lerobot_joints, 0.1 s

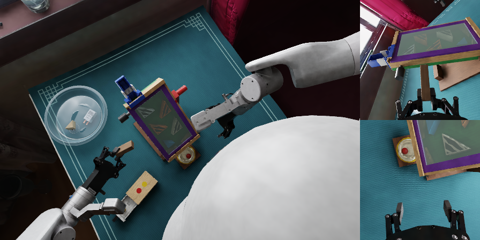R joints 96 69 -127 -135 42 42 24, 233 -143 144, 4 33 -94, 100 -2 3, 70. L joints -62 76 122 -102 12 -35 29, 307 166 160, 45 -86 -23, -64 -13 -75, 14. Camera 124 56 916, 22 -14 -97, -52 -86 0
{"right_j1.pos": 95.7, "right_j2.pos": 69.4, "right_j3.pos": -127.3, "right_j4.pos": -134.6, "right_j5.pos": 41.5, "right_j6.pos": 42.1, "right_j7.pos": 23.7, "right_grip.pos": 100, "left_j1.pos": -61.5, "left_j2.pos": 76.2, "left_j3.pos": 122.2, "left_j4.pos": -101.8, "left_j5.pos": 11.8, "left_j6.pos": -35.2, "left_j7.pos": 29.3, "left_grip.pos": 19}

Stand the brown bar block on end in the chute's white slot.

{"right_j1.pos": 95.7, "right_j2.pos": 69.4, "right_j3.pos": -127.3, "right_j4.pos": -134.6, "right_j5.pos": 41.5, "right_j6.pos": 42.1, "right_j7.pos": 23.7, "right_grip.pos": 100, "left_j1.pos": -64.2, "left_j2.pos": 74.7, "left_j3.pos": 120.4, "left_j4.pos": -99.3, "left_j5.pos": 18.1, "left_j6.pos": -37.9, "left_j7.pos": 28.5, "left_grip.pos": 0}
